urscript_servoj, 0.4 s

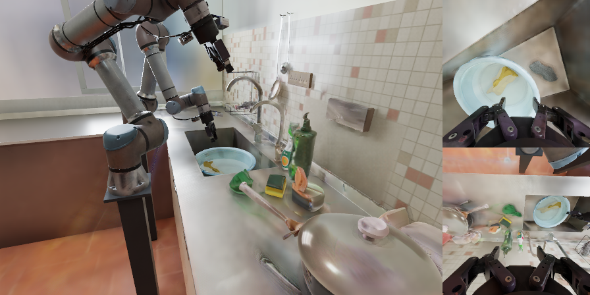R joints 46 -126 110 -95 -70 -41, 377 -338 635, 49 -1 -87, -2 100 -2, 88. L joints 59 -73 140 -178 -95 -7, 452 136 205, 26 -25 -93, 44 89 -12, 67. Camera 130 -1134 701, 25 89 -38, 96 -28 0
servoj([0.7973, -2.2069, 1.9221, -1.6624, -1.2297, -0.7193]) # right
rq_move(0) # right
servoj([1.0214, -1.2662, 2.4511, -3.1074, -1.6502, -0.1141]) # left
rq_move(59) # left

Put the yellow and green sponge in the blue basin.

servoj([1.0670, -1.1913, 2.4703, -3.2643, -1.6601, -0.2742]) # left
rq_move(61) # left
